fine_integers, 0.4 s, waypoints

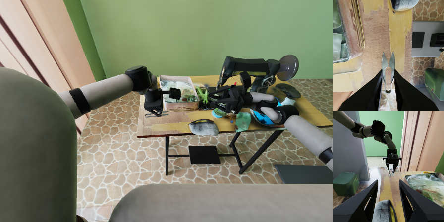R 482 -114 161, 1 100 0, 100 -1 1, 45. L 502 91 63, 0 -22 -98, -100 0 0, 23. Base. Camera 64 60 527, 70 0 -72, 0 -100 0
48214,-11417,16098,-12093,-12086,-12201,4454,50231,9098,6330,21087,-20987,2311,2319,0,0,0

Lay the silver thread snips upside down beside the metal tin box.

48208,-11431,16102,-12094,-12071,-12204,4479,50313,9012,3113,22106,-21963,399,0,-4,0,-4
